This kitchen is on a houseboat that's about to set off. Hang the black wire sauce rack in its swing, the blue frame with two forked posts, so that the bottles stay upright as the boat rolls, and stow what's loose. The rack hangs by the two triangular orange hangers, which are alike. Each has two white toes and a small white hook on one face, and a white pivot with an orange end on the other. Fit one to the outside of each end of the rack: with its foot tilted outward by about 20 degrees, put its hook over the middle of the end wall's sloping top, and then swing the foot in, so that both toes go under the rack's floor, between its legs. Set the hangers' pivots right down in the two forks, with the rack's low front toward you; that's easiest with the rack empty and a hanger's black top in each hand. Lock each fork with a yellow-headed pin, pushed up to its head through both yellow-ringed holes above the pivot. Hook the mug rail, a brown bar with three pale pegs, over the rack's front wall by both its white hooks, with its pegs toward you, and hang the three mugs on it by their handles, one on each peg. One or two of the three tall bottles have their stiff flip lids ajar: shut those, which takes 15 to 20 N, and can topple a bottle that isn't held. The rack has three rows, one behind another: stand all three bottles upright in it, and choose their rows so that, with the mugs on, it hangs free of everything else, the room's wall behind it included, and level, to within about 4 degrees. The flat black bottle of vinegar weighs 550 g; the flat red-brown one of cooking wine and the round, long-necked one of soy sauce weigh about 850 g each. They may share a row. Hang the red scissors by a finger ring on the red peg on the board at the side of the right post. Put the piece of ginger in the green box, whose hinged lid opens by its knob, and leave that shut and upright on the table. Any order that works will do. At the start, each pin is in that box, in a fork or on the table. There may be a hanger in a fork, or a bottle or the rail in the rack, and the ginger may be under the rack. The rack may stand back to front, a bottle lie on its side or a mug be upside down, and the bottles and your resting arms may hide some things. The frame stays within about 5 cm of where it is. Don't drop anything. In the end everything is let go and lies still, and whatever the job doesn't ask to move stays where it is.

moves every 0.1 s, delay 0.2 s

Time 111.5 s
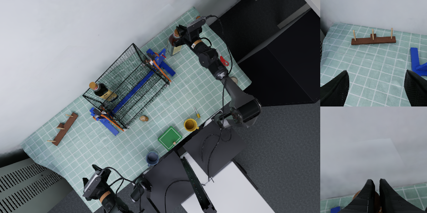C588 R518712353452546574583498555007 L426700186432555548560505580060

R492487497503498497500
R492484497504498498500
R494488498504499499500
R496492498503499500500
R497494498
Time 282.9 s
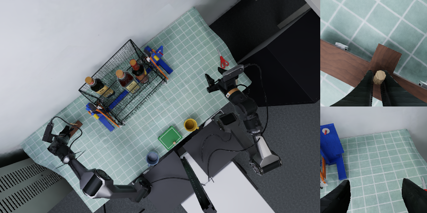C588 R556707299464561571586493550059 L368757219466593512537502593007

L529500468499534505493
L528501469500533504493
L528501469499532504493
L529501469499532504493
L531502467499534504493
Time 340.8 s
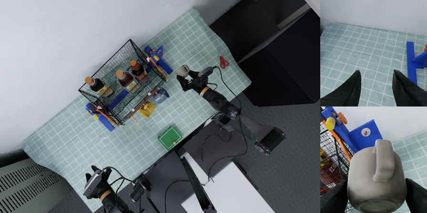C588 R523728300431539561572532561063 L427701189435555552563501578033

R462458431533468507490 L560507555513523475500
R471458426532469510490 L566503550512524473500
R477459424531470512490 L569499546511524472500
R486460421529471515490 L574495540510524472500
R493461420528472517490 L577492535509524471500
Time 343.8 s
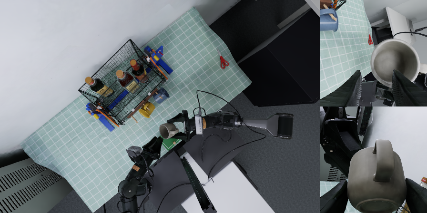C588 R508700233403482484492462592063 L498695224551536578552415505032

L503511514
L500507507
L498505503
L497504501
L497504501500499502468
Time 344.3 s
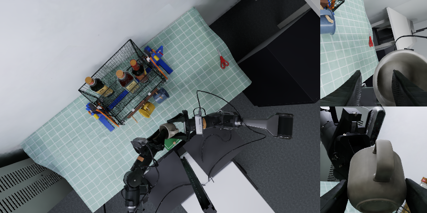C588 R508700233403482484492462592063 L501699230551536578552415506032

L497505501500499502468
L497505501500500501482
R499497501497500501490 L498503500501501502489
R500496501495499501490 L499501500501501503490
R500495501495499501490 L500500499501501503490
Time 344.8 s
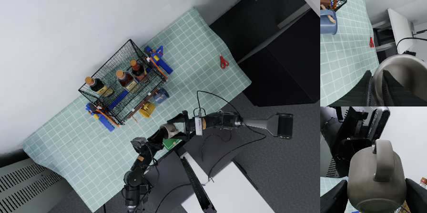C588 R508701232403484484492457590063 L501700231550537578551414507010

R500495500495499501490
R500496500495499501490
R500496501496500501490
R500496502496500501490
R500496501496500501490
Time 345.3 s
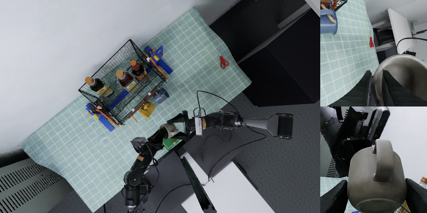C588 R508701232403484483492457590063 L501700231550537578551414508010

R500496501496500501490
R500496501497500501490
R500496501497500501490
R500496501497500501490
R500497501
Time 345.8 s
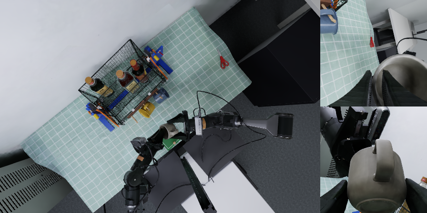C588 R508701232403484484492458590063 L501700231550537578551414508010

R500497501
R500497501
R500497501
R500497501
R500497501
R500498501498500501525
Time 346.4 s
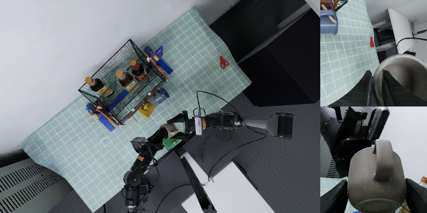C588 R508701232403484484492459591063 L500700231550537578551414508010

R500499501499500501525
R500499501502501501521
R498516496516503496500 L502499499497498493491
R499528494522504492500 L503497500496497490491
R501531493524503491500 L503497500496497491491
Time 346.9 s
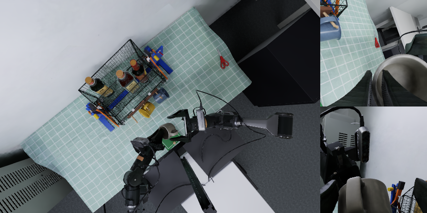C588 R509692234405472486492480598087 L500701231549539578560420502009

R512532496523503491500 L502497500497498493491
R521534498522503491500 L501498500498499496491
R527537504521506489473 L501498500
R528540510520508487473
R520541531516518480484
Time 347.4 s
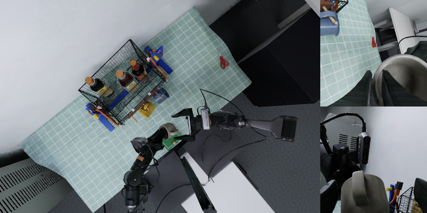C588 R515692235405471486492479597082 L500701231550538578554416506009

R512542548512527473500
R506540569508537469500
R506534585507543467500
R508530583508541469500
R512527575509537471500
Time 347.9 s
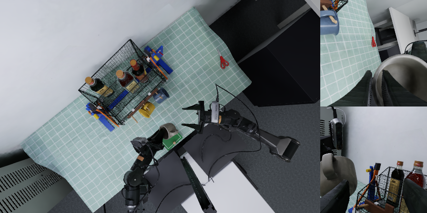C588 R523696253401490514515487598061 L500700231550538578554416506009

R511527555511527474500
R510528540511519475500
R512527530510515477500
R515525526510513478500
R526524533506518476500
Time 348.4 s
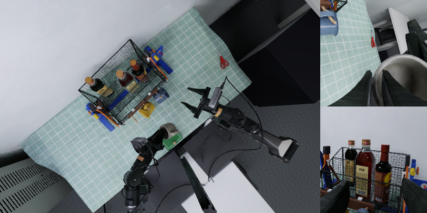C588 R525698271409507542541492591061 L500700231550538578554416506009

R536522540502522475500
R551523547495528472500
R561527548489529468500
R565529546485529466500
R563531540481525466500
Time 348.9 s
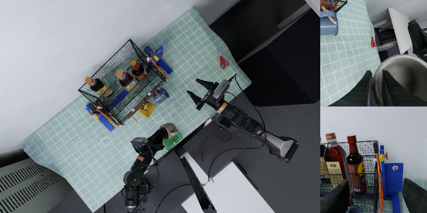C588 R535698283426523563565503576061 L500700231550538578554416506009

R551532529483517468500
R540531519486509470500
R525529508492501473500
R515527501496495475500
R511525498498493476500
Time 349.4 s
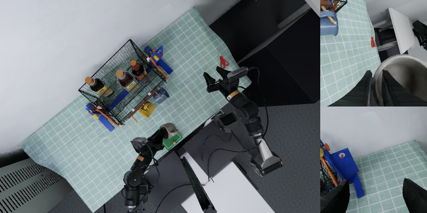C588 R553699299456549575589511544061 L500700231550538578554416506009

R510524497499492476500
R509523497500492477500
R510524497500492477500
R508521497500492479500
R506517497501492482500
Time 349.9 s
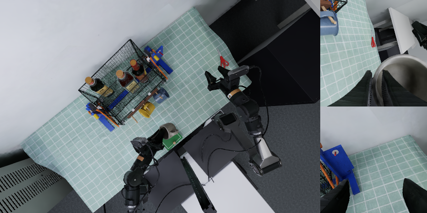C588 R555701300460554574590508543061 L500700231550538578554416506009

R503511498502493486500
R501505499503494490500
R500502500503495493500
R499500500502496496500
R499500500501497497500
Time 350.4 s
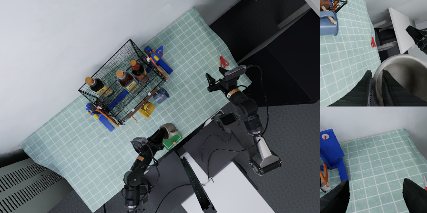C588 R557706299464560572589497546061 L500700231550538578554416506009

hold
hold
hold
hold
hold
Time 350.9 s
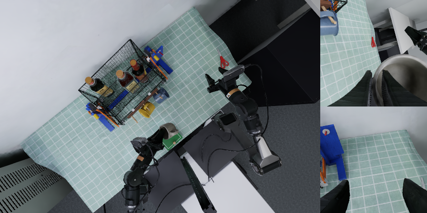C588 R557706299464560571586493550061 L500700231550538578554416506009

L493506496498498499491
L487512493495496499491
L472528483489491498491
L462540473483487497491
L457550466479484495491
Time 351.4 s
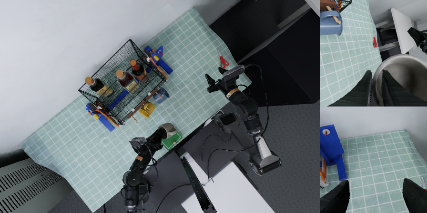C588 R557706299464560571587494550061 L498702230548540578553416510009

L458554463476482493491
L459556477475479491491
L459556491475477490491
L458557506475475490491
L457560514476474491491
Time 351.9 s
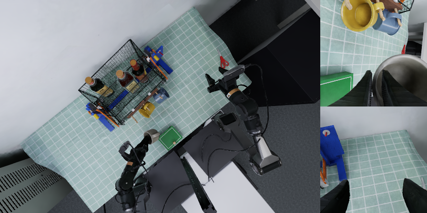C588 R557706299464560571587494549061 L482720220534559573539421546009

L465550513481479493491
L472537509487484496491
L484519505494491499491
L490508503498495500491
L494502501
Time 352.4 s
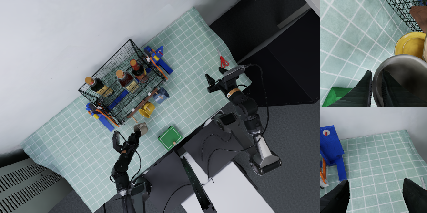C588 R557706299464560571587494549061 L469740224523576560512436576009

L496500501
L497500501
L497500501
L497500501
L498500500
hold
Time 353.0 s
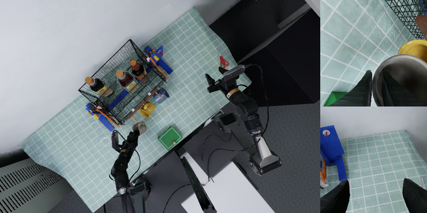C588 R557706299464560571587494549061 L468740225522577560512436576009

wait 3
L498500497499500500491
L497499494498500499491
L495501497
L496502500
L497503504
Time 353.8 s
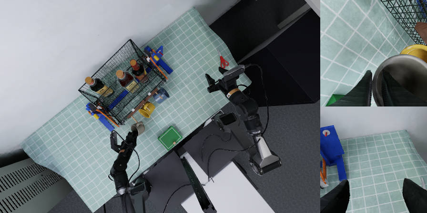C588 R557706299464560571587494549061 L466741224520577561510437577009

L497504505
L496504507
L495504509
L495504509
L496504508
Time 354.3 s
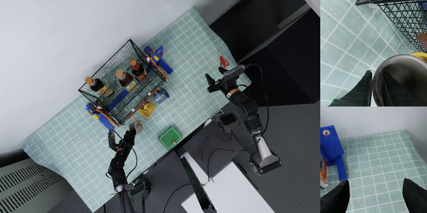C588 R557706299464560571587494549061 L463742226520578560510438578009

L498502505
L500501503
L501499502
L502499501
L502499501
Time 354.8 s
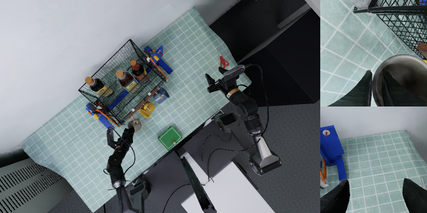C588 R557706299464560571587494549061 L462744228521578559510438578009

L502499501
L502499501
hold
hold
hold
hold
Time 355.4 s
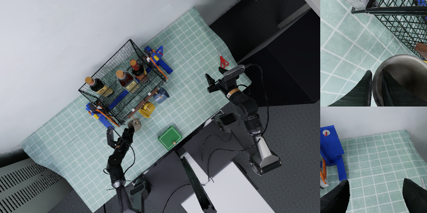C588 R557706299464560571587494549061 L462744228521577560510437577009

L499501502
L496503504
L498505505503499497491
L500507505506498494491
L503509504507497493491
L504513501506497494491
L502514500504498497491
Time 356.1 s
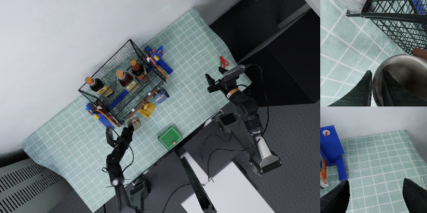C588 R557706299464560571587494549061 L461745230523574563507434575009

L499513500503498500491
L497512500503499502491
L497512500502499503491
L498512500502500503491
L498514499501500503491
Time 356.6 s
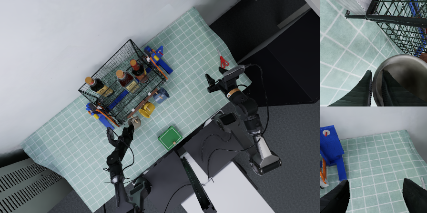C588 R557706299464560571587494549061 L461749232524569569504428570009

L498514498
L497515498500500503491
L499513496
L500511496
L500510495497500501491
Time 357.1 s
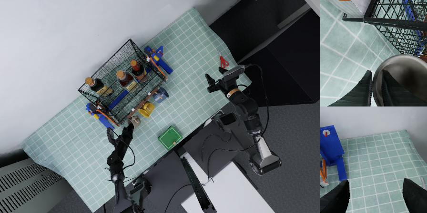C588 R557706299464560571587494549061 L460751233522565572506425566009

L500510494496500501491
L500510494496500501491
L500510495496500501491
L500509495497500501491
L500508495497500501491
L500508495
L500506496498500501515
R500500500501499500500 L500505497498500500515
L500503498499500500512
L500497501
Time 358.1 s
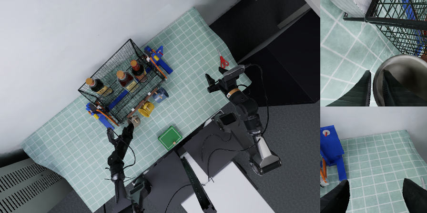C588 R557706299464560571587493550061 L460752233521566572506426567017

L500496502
L500496502
L499493499502500500500
L498491497
R500499505502501499500 L496485490
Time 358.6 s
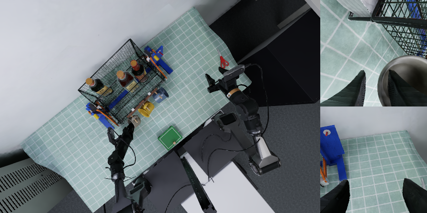C588 R557706299463560571586493550061 L460753232521567571507427567023

R500498510503502498500 L493479484
R500496531508503495460 L492479478500500500500
R498495549511504492460 L492481476499500501500
R491494564516502490460 L482497473493501507476
R485492571520499489472 L471512471487501514476
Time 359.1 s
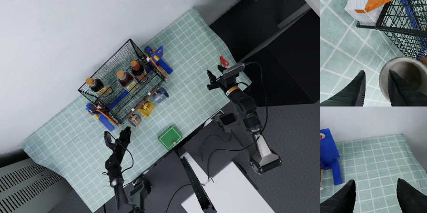C588 R557706304467558574587489548037 L456749227518569571507428569023

R474496570521493489487 L455523469482500522490
R464501567520488489500 L441527469481500528500
R453513556517482491500 L429523471481501533500
R447520547514478492500 L424517473482503536500
R443532532509474494500 L419505480486506539500
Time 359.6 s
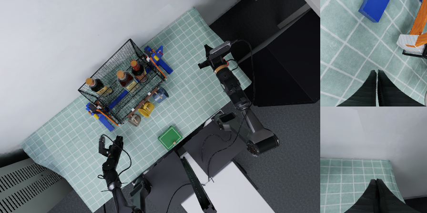C588 R548711332470546584580464549000 L442757215500585553523449582000

R442539522505471496500 L417497487488509541500
R443547507500469498500 L421486501493515542500
R445552497497468499500 L426479513496520542500
R451555485493469501500 L443475526501525537500
R468536487494479502500 L466479524504520525500
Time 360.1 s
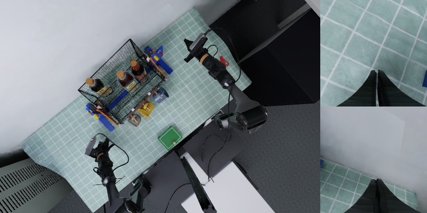C588 R527728342443542571554455571000 L413762208459583538553487584000

R471537482492479502500 L477479532506524522500
R473542474489477503500 L491482539508530519500
R471553463484472503500 L501483547510538519500
R476555453481471504500 L524487547511543512500
R481551449479472504500 L540492543512545507500
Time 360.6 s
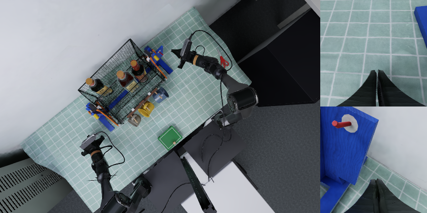C588 R514748334422547541527466590000 L401758219451563560581508558000

R489537457482478504500 L554498530510544499500
R494526466486484503500 L561502519509544494500
R497512482493491502500 L552502507506534493500
R498504493497496501500 L540500500504525493500
L519497498502513496500
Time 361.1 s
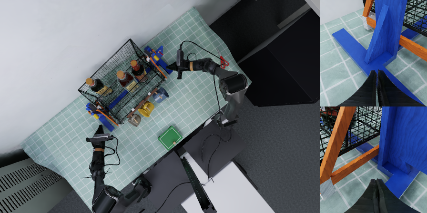C588 R509765315412548501497492600000 L420760232502550586600504495000

L505495500501505499500
L497495501
L494495501
L493495501
L493495501
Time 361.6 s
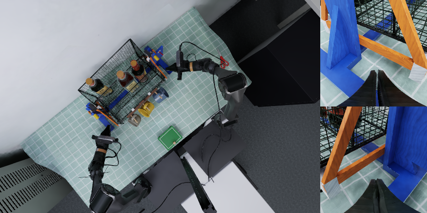C588 R509765314412547500496492600000 L425761231515549586599499483000

L494496501
L496497500
L497497500
L498498500
L498499500
